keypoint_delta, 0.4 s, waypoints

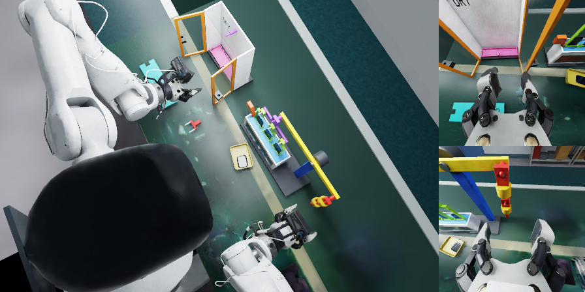R 257 1001 14, 80 34 49, 52 0 -86, 90. L -87 1053 478, 74 48 47, 52 3 -86, 45. Camera 1213, 0 97 23, 100 0 0

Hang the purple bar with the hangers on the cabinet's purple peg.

R500500500500500500500500500 L508483458516469502511470509
